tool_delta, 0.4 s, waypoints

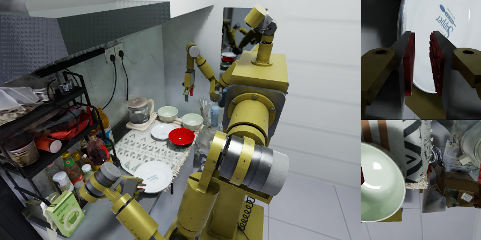R 61 659 1233, -1 100 -1, 40 1 92, 83. L -173 755 562, 25 75 61, 27 -66 70, 12. Camera 830, 0 56 83, 100 0 0

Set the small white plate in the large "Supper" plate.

R500500500500500500500 L533595550499502499512
